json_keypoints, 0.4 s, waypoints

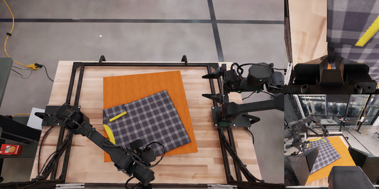R 25 -240 374, 12 94 -33, 99 -13 0, 80. L -245 -10 112, 16 -47 -87, 94 34 -1, 12. Camera -307 19 1024, 41 0 -91, 1 -100 0
{"right": {"points": [10.1, -352.2, 413.2, -24.8, -233.3, 374.2, 74.1, -246.0, 374.3]}, "left": {"points": [-264.2, 46.8, 216.5, -230.4, -4.2, 112.0, -260.4, -15.0, 112.5]}}

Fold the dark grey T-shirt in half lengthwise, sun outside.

{"right": {"points": [10.2, -352.2, 413.5, -24.8, -233.3, 374.4, 74.2, -246.0, 374.5]}, "left": {"points": [-259.1, 49.5, 233.4, -233.9, -4.4, 128.7, -252.7, -11.1, 129.6]}}
